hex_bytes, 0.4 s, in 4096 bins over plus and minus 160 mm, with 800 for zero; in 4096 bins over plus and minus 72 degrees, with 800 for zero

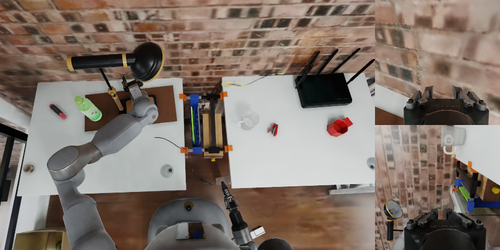R 157 1037 66, -32 1 95, 0 100 -1, 15. L -296 1005 591, -41 38 83, 90 -1 45, 41. Camera 1148, 0 95 31, 100 0 0

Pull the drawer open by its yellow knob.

82895A89980080080097080080080080080080096F
